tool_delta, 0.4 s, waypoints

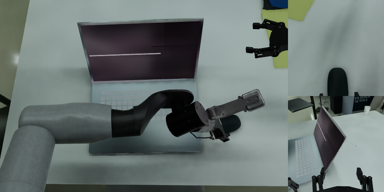R 270 618 378, -87 37 33, 36 0 93, 70. L 206 804 192, 53 83 16, 30 -1 -95, 70. Camera 864, -4 94 34, 100 4 0

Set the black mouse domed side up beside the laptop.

R500500500500500500501 L482486405500511500501
